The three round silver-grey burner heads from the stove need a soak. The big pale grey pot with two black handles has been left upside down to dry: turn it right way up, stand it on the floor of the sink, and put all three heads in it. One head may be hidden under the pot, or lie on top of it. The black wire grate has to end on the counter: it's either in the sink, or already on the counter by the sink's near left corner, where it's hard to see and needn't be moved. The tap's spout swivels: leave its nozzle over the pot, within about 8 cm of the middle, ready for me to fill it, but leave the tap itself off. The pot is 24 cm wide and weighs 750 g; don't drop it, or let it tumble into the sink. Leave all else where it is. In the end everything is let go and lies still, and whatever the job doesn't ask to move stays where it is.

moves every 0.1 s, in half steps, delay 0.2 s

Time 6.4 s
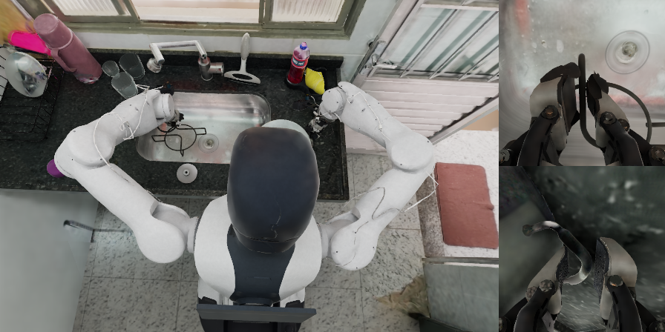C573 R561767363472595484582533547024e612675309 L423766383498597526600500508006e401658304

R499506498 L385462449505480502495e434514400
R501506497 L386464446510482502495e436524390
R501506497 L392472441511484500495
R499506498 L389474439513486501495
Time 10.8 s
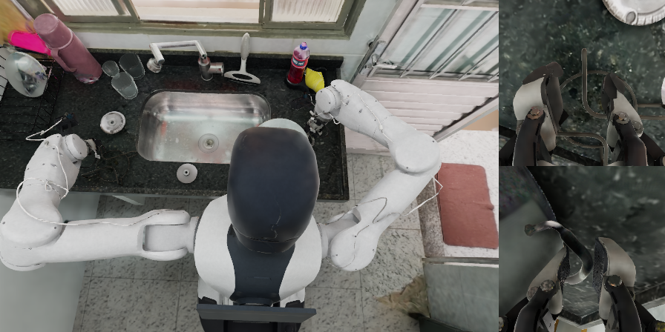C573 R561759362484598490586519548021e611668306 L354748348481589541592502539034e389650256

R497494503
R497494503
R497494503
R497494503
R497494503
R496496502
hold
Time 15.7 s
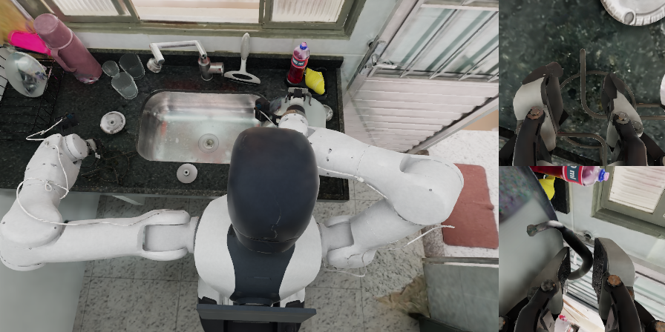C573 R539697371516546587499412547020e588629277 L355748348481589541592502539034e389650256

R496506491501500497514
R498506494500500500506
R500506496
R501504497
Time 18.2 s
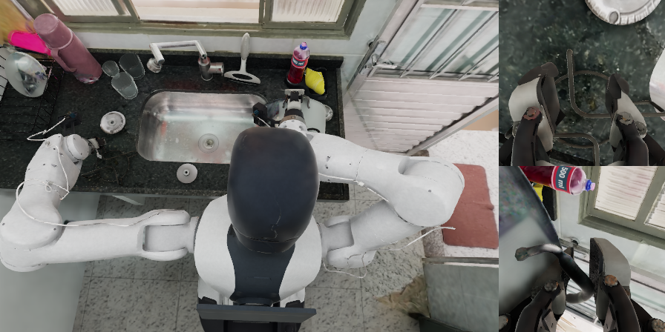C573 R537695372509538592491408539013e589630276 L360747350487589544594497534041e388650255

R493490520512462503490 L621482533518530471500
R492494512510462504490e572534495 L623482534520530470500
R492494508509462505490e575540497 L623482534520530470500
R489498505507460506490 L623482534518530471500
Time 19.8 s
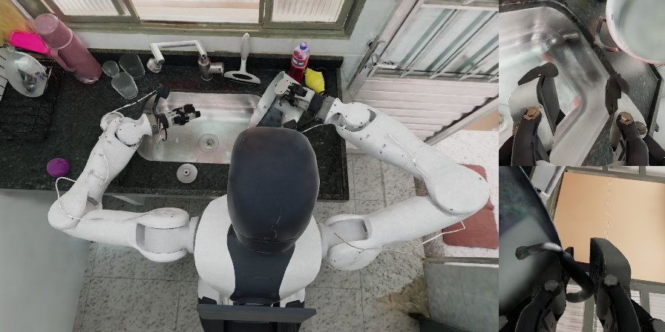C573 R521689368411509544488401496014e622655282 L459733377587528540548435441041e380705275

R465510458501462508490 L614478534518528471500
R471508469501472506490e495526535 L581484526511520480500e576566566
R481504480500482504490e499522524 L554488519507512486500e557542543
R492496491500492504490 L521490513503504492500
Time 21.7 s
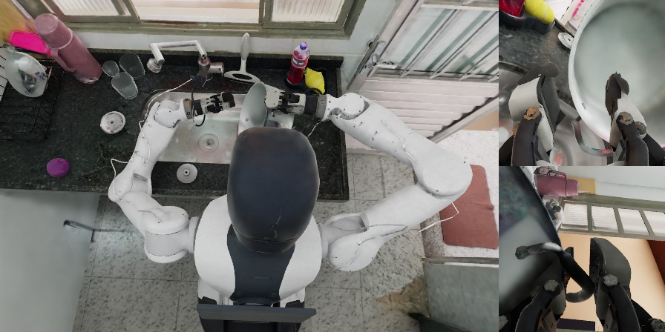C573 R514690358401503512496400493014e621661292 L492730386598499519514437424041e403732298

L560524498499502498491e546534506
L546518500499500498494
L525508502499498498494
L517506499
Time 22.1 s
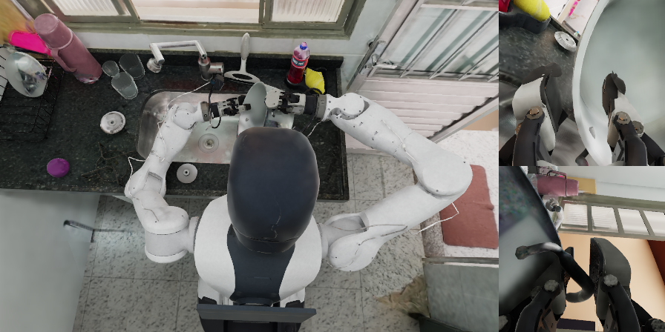C573 R514690358401503512496400493014e621661292 L506736386598498517512437424034e413738301

L508504499500500500469
L504502498500500500470
L500502500500500500482
L501498497501502497494
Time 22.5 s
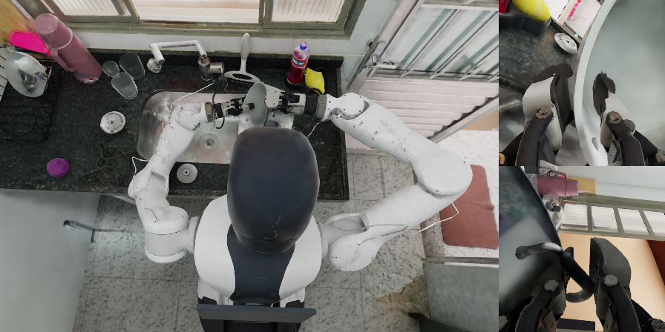C573 R514690358401503511496400493014e621661292 L509737386598498518513436424013e415739301

L501498497501502497494
L503498497501502497494
L503496497498506494494
L503496497497508493494
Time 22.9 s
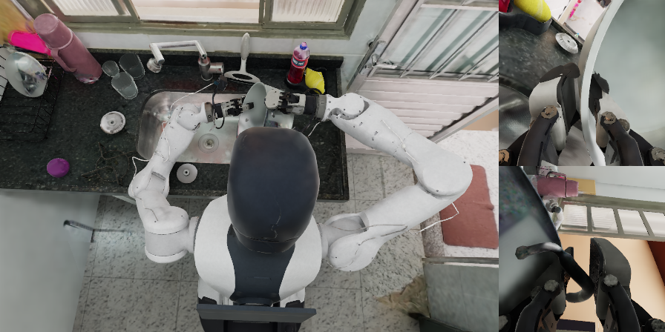C573 R513690358401503511496400493014e621661292 L508738386598498518512436424007e415739301

L502496499498506494494
L502496499500506496493
L502494499e513506501
L502494499e510508498
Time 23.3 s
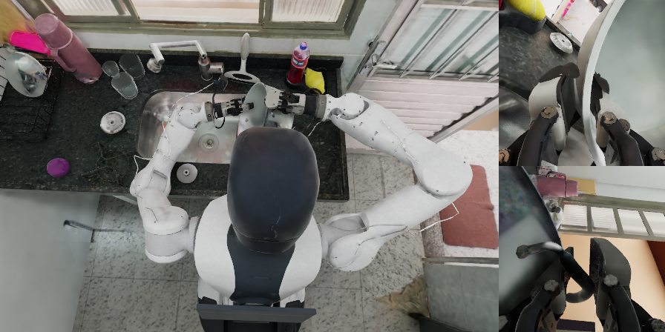C573 R513690358401503511496400493014e621661292 L509738386599495515508434425008e416739303

L500494500
L500496500
L500496500
L500494500
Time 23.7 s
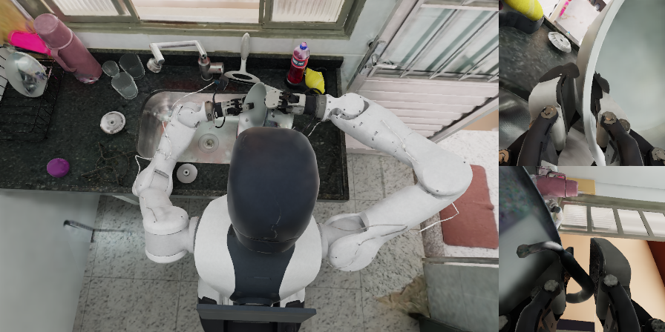C573 R513690358401503511496400492014e621661292 L509738386599495513506434425008e418740303

L499494498
L499496498
R501502502500500500514 L500496500
R501502502500500500510 L500496500
R506502499500500500510 L500496500
R514508496 L498496501
R528508490497500497510 L498496501
R540510487497500497510 L496496502
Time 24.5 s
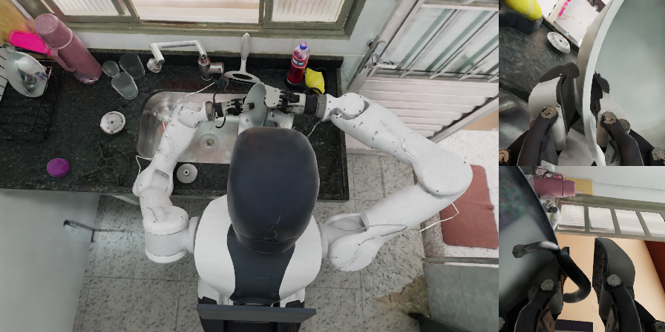C573 R513689357401501511498400492021e621661291 L509737386599494513506434425008e418740303

R569508488497504497513 L492498506
R596508490495506498512 L483504512498496501491
R500500500500500500507 L500500500500500500493
R500500500500500500506 L500500500500500500492
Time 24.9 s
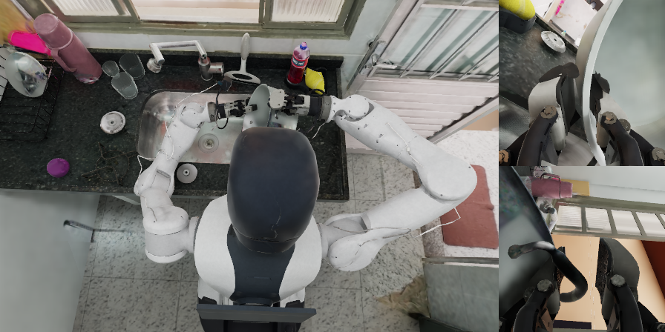C573 R518688354400500510499400491029e623662289 L513736383599493510503435424009e419740303

R521508482 L493492505501500497492
R513506490 L495492504
R503506497 L496498506
R501506497 L495500504
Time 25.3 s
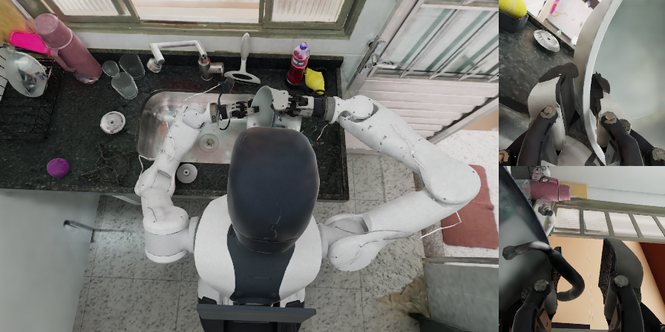C573 R519687353400499509500400491034e625663287 L514736382599493508501435424009e420741303

R502506499 L495498504
R502508499 L495500504
R502508499499500498540 L495500504
R501508497498500501540 L495500504
R502512499498500501537 L493498505
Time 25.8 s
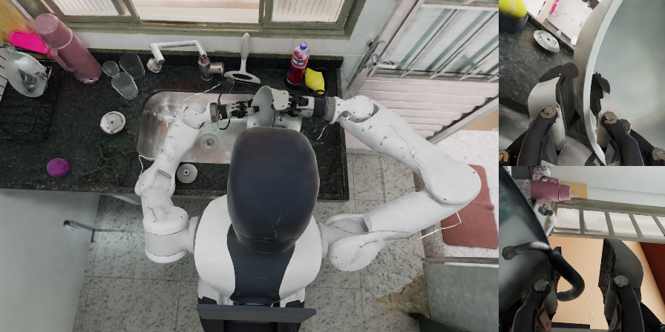C573 R519686353400499509500400490038e625663287 L514736382599493508501435424009e420741303

R504520505498500501526 L491494508
R506524508496502502496 L489492511
R506526508496502502495 L489490511
R506524508496502502476 L491488510
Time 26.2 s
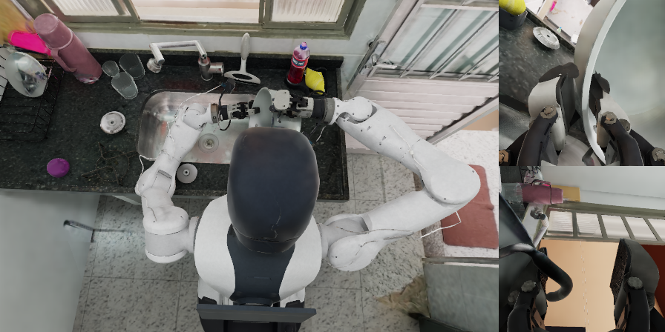C573 R518685352400495507505401489060e625664287 L514738381600494507501435424009e420741303

R503516503497500503481 L496486506
R502512499498500501481 L498484505
R498508496498498501490 L499492503
R498506494498498501493 L502494499
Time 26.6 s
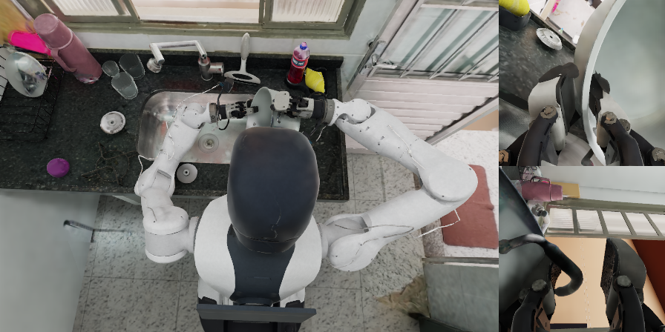C573 R519687353401493508506401490038e625665288 L513737382599494509502435424009e419740303

R498506494498498501495 L505498496
R496504495 L507498495
R496504495 L507498495
R498504494500498500506 L507498495
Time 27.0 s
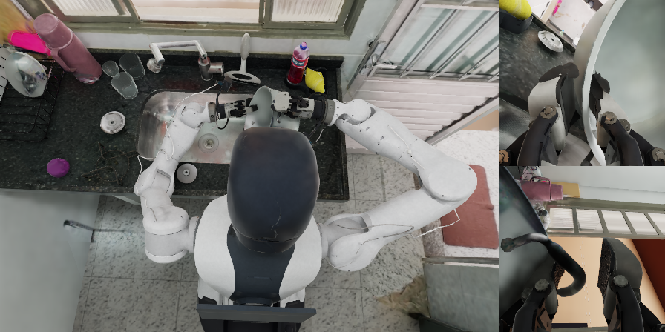C573 R519688353401492508507401490033e625665288 L512736383599493510503435424009e419740303

R497504493 L507498495
R495504493 L507498495
R496504495 L507500495
R499506492497498497500 L507500495
R501506491 L507500495
R502508490496500495500 L507500495
R504508490496500495500 L505500496
R502508490
R499508494
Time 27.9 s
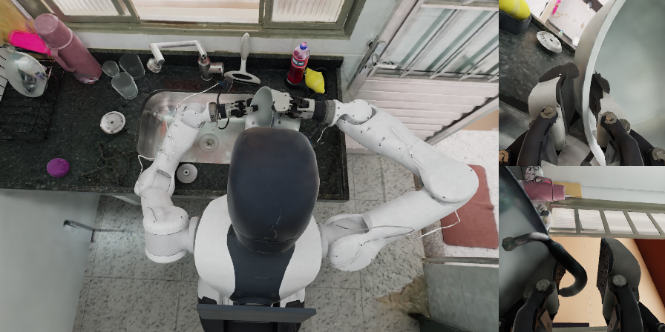C573 R520688353401494509505401491030e626665287 L513736383599493509502435424009e419740303

R498506494
R498506494
R498506494
R498506494
R498506496
R499504498
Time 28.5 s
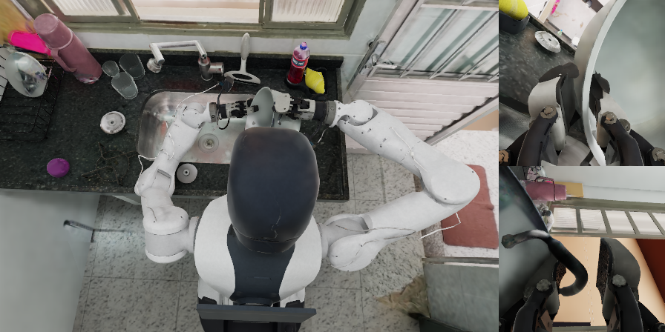C573 R520688352401495509505400492030e626665287 L513736382599493508502435424009e420740303

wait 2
R504504498
R506504498
R508504499
R510502498
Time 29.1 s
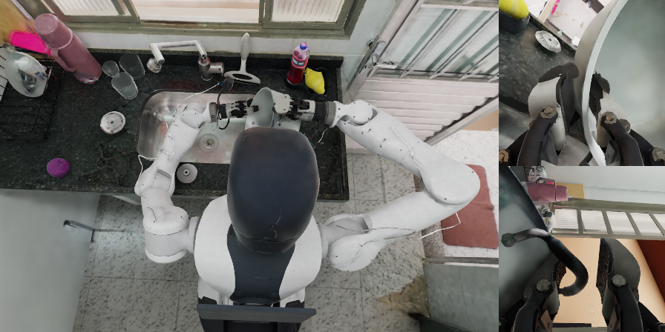C573 R520689352400495509504400492029e626665287 L513736382599493508502435424009e420740303

R512502497
R514502496
R512502497
R512502497
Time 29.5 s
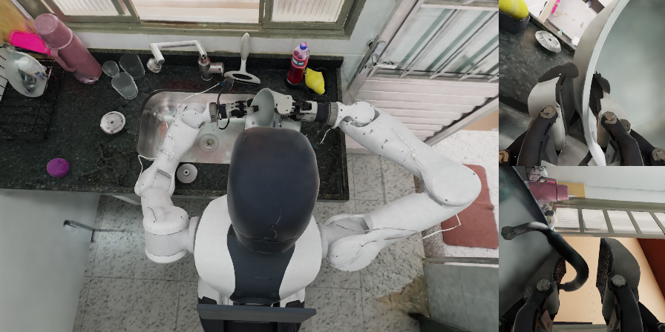C573 R522690352401495509504400493029e627666286 L513736382599493508502435424009e420740303

R509500496
R510500498
R510500498
R512500497
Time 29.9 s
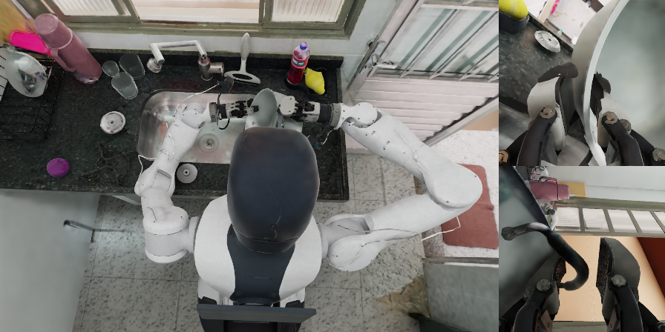C573 R524691351401495509504400493029e628667284 L513736382599493508501435424010e420740303

R510500498
R510500498
R512500497
R514500496
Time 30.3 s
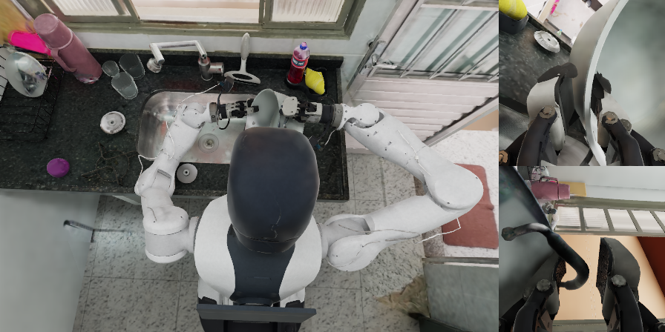C573 R526691351401495509504400493029e629668284 L513736382599493508501435424011e420740303

R510498498 L497502503
R500500500 L497502503
R500500500 L497502503
L497502503
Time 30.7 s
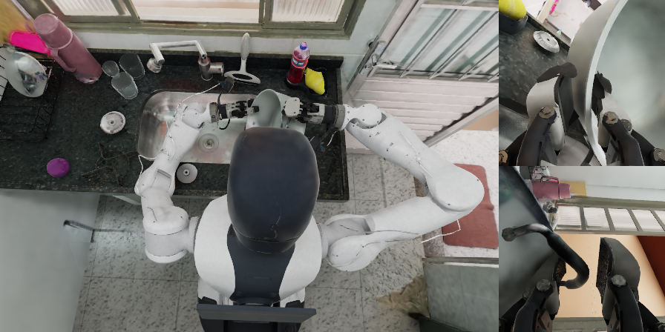C573 R528692351401495509504400493029e630668283 L514736382599492508501436424012e420740303

L497502503
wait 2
R500498500
R501500502
R502500506
R503500507
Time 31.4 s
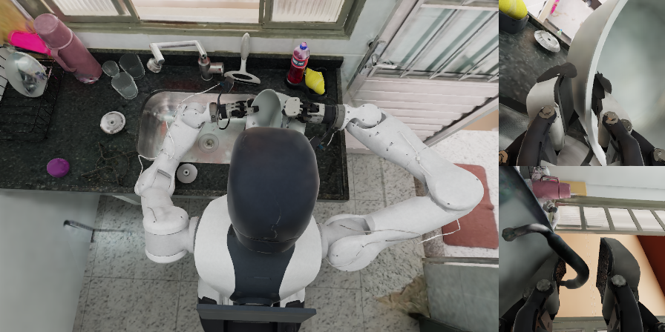C573 R528692352401495509504400493029e630669283 L513736382599493508501435424012e420740303

R501500508
R501500506
R502498504
R502498504
